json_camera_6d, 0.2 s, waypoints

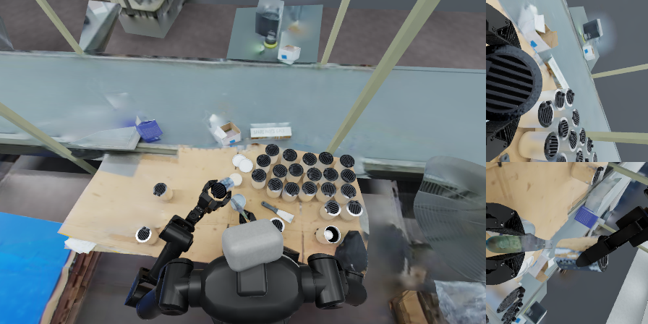R 1 261 1228, -47 -71 52, 68 -67 -30, 24. L -94 118 1201, 53 -54 65, 78 61 -12, 81. Camera 1345, -2 -43 -90
{"right": {"position": [0.001, 0.261, 1.228], "rotation": [-0.562, -0.208, -0.800, 0.677, -0.671, -0.302], "gripper": 0.024}, "left": {"position": [-0.094, 0.118, 1.201], "rotation": [0.334, -0.574, -0.748, 0.781, 0.612, -0.121], "gripper": 0.081}}

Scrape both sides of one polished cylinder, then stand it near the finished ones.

{"right": {"position": [0.000, 0.232, 1.199], "rotation": [-0.597, -0.134, -0.791, 0.482, -0.848, -0.220], "gripper": 0.000}, "left": {"position": [-0.129, 0.152, 1.218], "rotation": [0.541, -0.477, -0.693, 0.642, 0.766, -0.027], "gripper": 0.040}}
